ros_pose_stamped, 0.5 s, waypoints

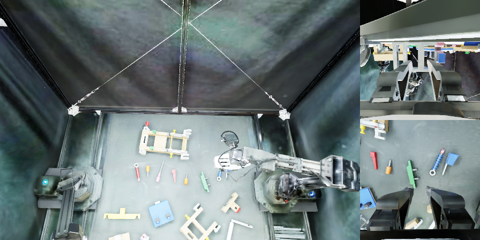R 68 -189 184, 7 19 -98, 11 -98 -19, 20. L -265 143 41, 76 -60 -26, 62 78 0, 26. Camera -215 28 1236, 44 -2 -90, 1 -100 3
right_pose: {position: {x: 0.0682, y: -0.1888, z: 0.1842}, orientation: {x: -0.993, y: -0.053, z: -0.040, w: 0.096}}
right_gripper: {position: 0.0203}
left_pose: {position: {x: -0.2655, y: 0.1428, z: 0.0409}, orientation: {x: 0.260, y: 0.749, z: -0.202, w: 0.575}}
left_gripper: {position: 0.0259}

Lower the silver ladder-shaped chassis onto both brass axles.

right_pose: {position: {x: 0.0682, y: -0.1887, z: 0.1842}, orientation: {x: -0.993, y: -0.053, z: -0.039, w: 0.096}}
right_gripper: {position: 0.0207}
left_pose: {position: {x: -0.2450, y: 0.1282, z: 0.0327}, orientation: {x: 0.260, y: 0.749, z: -0.203, w: 0.575}}
left_gripper: {position: 0.0266}
